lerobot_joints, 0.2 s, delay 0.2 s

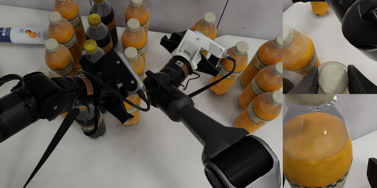R joints 39 130 -90 93 -61 -60, 517 -124 161, 83 -42 -37, -44 -90 1, 83. L joints -37 87 -64 -9 29 17, 332 41 244, 47 -48 -74, -72 -69 -1, 30. Camera 80 -32 865, 35 6 -93, 15 -99 0
{"right_j1.pos": 38.9, "right_j2.pos": 130.3, "right_j3.pos": -90.0, "right_j4.pos": 93.5, "right_j5.pos": -60.6, "right_j6.pos": -59.9, "right_grip.pos": 83, "left_j1.pos": -36.6, "left_j2.pos": 86.8, "left_j3.pos": -64.2, "left_j4.pos": -9.3, "left_j5.pos": 28.7, "left_j6.pos": 17.1, "left_grip.pos": 30}

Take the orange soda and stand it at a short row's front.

{"right_j1.pos": 36.8, "right_j2.pos": 132.5, "right_j3.pos": -92.7, "right_j4.pos": 91.1, "right_j5.pos": -57.9, "right_j6.pos": -60.0, "right_grip.pos": 50, "left_j1.pos": -36.6, "left_j2.pos": 86.8, "left_j3.pos": -63.6, "left_j4.pos": -10.3, "left_j5.pos": 28.2, "left_j6.pos": 17.6, "left_grip.pos": 53}
